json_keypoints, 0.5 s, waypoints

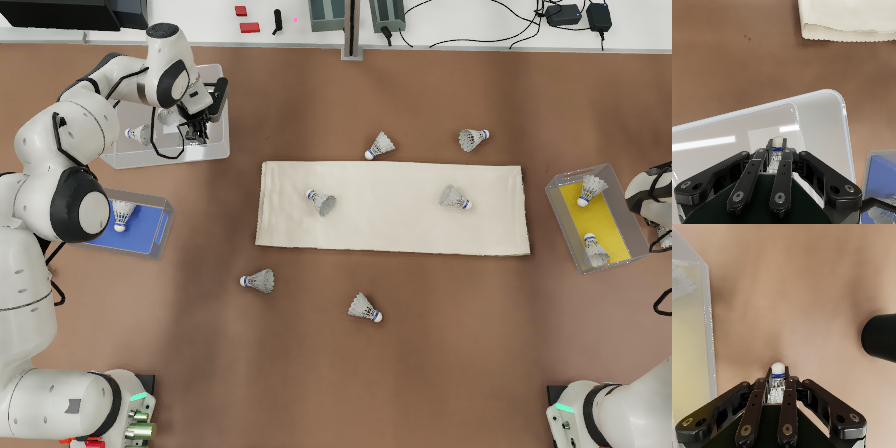R 463 -789 22, 6 -19 -98, 30 -93 20, 23. L 677 403 27, -21 2 -98, -97 9 21, 19. Camera 11 14 1241, 33 2 -94, 2 -100 -1
{"right": {"points": [456.5, -766.0, 139.6, 456.9, -769.3, 17.8, 469.8, -809.0, 26.4]}, "left": {"points": [702.0, 400.9, 143.9, 658.0, 404.7, 30.7, 696.3, 401.3, 22.5]}}

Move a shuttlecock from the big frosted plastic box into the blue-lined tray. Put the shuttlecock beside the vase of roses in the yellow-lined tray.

{"right": {"points": [457.8, -767.5, 184.2, 462.7, -781.7, 64.7, 469.0, -800.5, 69.0]}, "left": {"points": [705.7, 401.7, 206.2, 671.4, 404.4, 90.8, 691.0, 402.7, 86.7]}}
